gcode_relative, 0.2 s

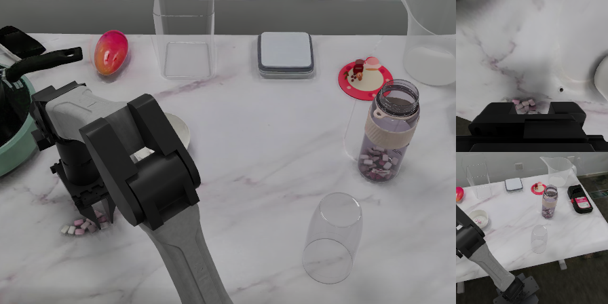R 326 125 19, 0 0 -100, 25 -97 0, 20. Camera -285 103 941, 59 -19 -79, -31 -95 0

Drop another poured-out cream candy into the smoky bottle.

G91 G1 X1.0 Y0.4 Z-1.8 A0.0 B0.0 C0.0 S20.4
